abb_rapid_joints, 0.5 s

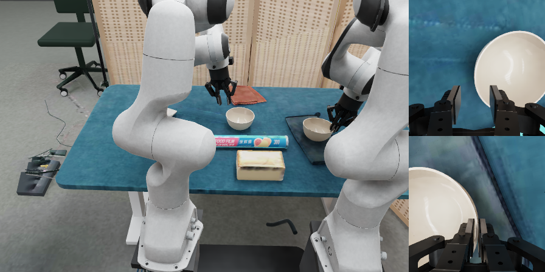R joints 8 12 -16 -141 31 149 -68, 468 -300 82, 3 21 -98, -20 -96 -21, 5. L joints -15 18 7 -124 -21 138 -29, 548 136 123, -5 -20 -98, -15 -97 20, 30. Camera -572 82 821, 78 9 -62, 12 -99 0
T_ROB_R: MoveAbsJ [7.9,11.6,-15.5,-141.5,31.1,149.2,-68.3], vmax, fine, tool0;
T_ROB_R: g_MoveTo 4.8;
T_ROB_L: MoveAbsJ [-14.6,17.5,6.5,-123.6,-20.7,138.1,-28.9], vmax, fine, tool0;
T_ROB_L: g_MoveTo 29.6;

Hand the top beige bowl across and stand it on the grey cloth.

T_ROB_R: MoveAbsJ [6.5,13.6,-14.3,-139.8,33.2,150.2,-71.6], vmax, fine, tool0;
T_ROB_R: g_MoveTo 0.0;
T_ROB_L: MoveAbsJ [-14.6,18.4,6.5,-123.2,-21.2,138.7,-27.7], vmax, fine, tool0;
